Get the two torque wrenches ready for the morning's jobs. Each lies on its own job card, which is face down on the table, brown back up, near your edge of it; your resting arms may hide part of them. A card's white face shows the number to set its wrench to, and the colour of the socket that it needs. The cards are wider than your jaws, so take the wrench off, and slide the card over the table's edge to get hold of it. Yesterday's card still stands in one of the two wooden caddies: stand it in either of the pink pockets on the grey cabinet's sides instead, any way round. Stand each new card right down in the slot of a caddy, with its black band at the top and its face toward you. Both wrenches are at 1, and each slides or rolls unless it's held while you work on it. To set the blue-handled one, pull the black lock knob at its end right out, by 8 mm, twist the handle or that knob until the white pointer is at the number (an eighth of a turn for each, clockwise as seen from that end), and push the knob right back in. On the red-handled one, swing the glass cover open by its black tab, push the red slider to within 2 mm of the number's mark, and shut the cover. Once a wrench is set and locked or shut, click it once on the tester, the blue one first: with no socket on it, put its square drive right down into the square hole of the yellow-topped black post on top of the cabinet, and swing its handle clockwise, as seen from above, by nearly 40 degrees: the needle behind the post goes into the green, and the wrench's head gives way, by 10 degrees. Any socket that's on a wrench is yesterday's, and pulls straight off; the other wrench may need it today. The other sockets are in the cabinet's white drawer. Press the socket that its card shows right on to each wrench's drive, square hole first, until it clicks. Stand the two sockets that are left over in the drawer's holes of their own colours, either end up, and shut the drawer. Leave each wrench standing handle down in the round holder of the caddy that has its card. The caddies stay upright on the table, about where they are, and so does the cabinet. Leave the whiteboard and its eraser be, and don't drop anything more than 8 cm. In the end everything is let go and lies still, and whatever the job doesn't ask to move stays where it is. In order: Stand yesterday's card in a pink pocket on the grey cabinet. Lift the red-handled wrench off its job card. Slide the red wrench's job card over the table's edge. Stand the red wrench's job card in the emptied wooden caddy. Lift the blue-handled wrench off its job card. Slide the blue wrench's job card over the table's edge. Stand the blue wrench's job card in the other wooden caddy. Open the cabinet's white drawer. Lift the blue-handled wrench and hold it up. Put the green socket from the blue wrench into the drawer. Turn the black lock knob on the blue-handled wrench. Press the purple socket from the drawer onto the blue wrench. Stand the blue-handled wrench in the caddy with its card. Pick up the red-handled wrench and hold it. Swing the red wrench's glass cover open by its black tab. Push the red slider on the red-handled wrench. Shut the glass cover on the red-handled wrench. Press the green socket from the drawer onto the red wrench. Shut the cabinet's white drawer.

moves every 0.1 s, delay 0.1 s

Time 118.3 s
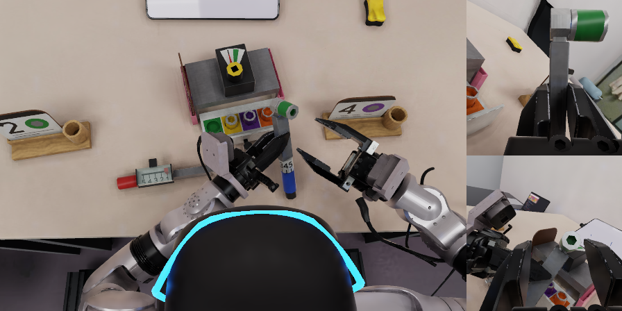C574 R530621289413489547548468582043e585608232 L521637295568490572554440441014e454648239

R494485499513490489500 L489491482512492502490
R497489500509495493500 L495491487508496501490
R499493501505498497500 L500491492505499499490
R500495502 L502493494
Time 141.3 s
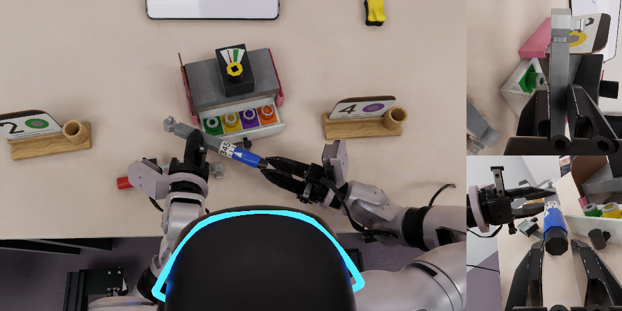C574 R518651287408499538533548581026e578615254 L487647301502540592516409539014e464652226

R502498500 L497503500
R516498494 L497503500
R529498488 L497502500
R525494494509497495496 L499491503509502510490
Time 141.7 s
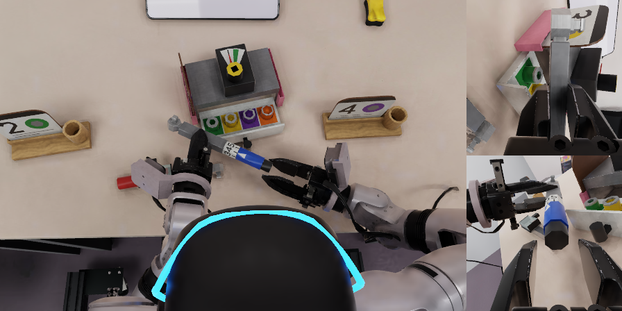C574 R521651285407499538533548581034e579614253 L488647301503540592517409539014e464652226

R511490502517493491500 L502479506519505519490
R503486510525490486500 L506470506526508526490
R504485516529489483500 L511468505527509527490
R509479532531494480500 L518466502529511526490
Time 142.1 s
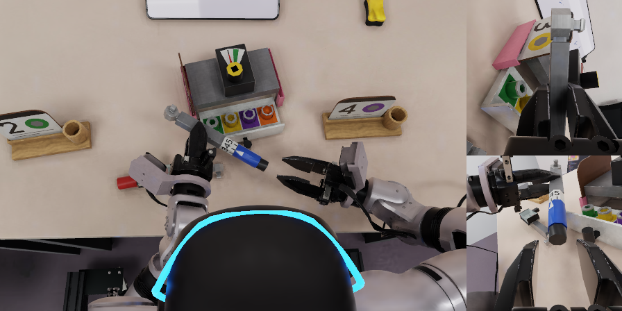C574 R525648287405503530529528592031e580610252 L488641302502521598538409518014e461651227

R512475544530498480500 L523466499529511526490
R513472554522505484500 L528468494529512527490
R512471559514510488500 L530470490529511527490
R511475551502514497500 L531472486529510528490
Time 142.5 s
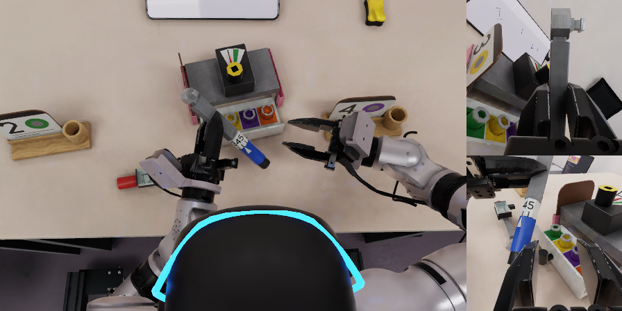C574 R527639301405514528527491596031e579605255 L496632302515489598565426482014e457650229

R510477543494516506500e498499504 L532474484529509528490
R508482530491514511500e499503501 L532477482530506528490
R506481524493511512500 L531480481530504528490
R503484516497507508500 L529484482529501529490
